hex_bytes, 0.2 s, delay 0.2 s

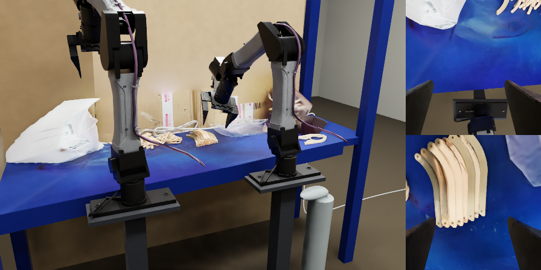R 47 378 1291, -26 85 45, 96 20 19, 87. L -317 149 1046, -17 88 45, 93 -1 36, 87. Camera 455, 0 32 95, 100 0 0

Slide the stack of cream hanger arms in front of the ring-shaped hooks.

8127B38567FC7FC7F4000800800800800800800000
